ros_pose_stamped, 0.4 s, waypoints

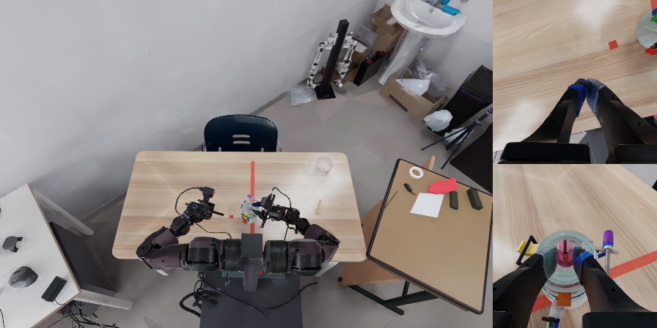R 297 4 125, 34 88 -33, 93 -36 1, 14. L 261 193 185, 41 -11 -91, -27 -96 0, 0. Camera -195 22 1337, 51 1 -86, 2 -100 0
right_pose: {position: {x: 0.2972, y: 0.0041, z: 0.1255}, orientation: {x: -0.673, y: -0.462, z: -0.478, w: 0.324}}
right_gripper: {position: 0.0140}
left_pose: {position: {x: 0.2613, y: 0.1929, z: 0.1853}, orientation: {x: 0.967, y: -0.133, z: 0.215, w: 0.027}}
left_gripper: {position: 0.0000}

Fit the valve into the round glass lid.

right_pose: {position: {x: 0.2958, y: 0.0054, z: 0.1246}, orientation: {x: -0.703, y: -0.411, z: -0.502, w: 0.290}}
right_gripper: {position: 0.0102}
left_pose: {position: {x: 0.2613, y: 0.1928, z: 0.1853}, orientation: {x: 0.967, y: -0.133, z: 0.214, w: 0.027}}
